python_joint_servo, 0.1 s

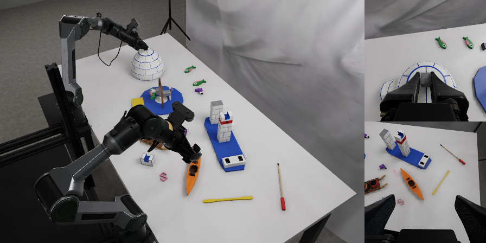R joints -7 49 -56 0 66 0, 209 -264 296, 58 10 -80, 16 -99 0, 100. L joints 44 117 -79 -63 43 97, 444 530 148, 75 -14 -64, -18 -98 1, 18. Camera -127 -825 1009, 36 63 -69, 86 -50 0
right.servo_j([-0.128, 0.855, -0.978, 0.006, 1.158, 0.006])
right.gripper.move(0.100)
left.servo_j([0.775, 2.034, -1.373, -1.097, 0.745, 1.684])
left.gripper.move(0.018)

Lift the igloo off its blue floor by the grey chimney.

left.servo_j([0.778, 2.032, -1.373, -1.101, 0.740, 1.682])
left.gripper.move(0.005)
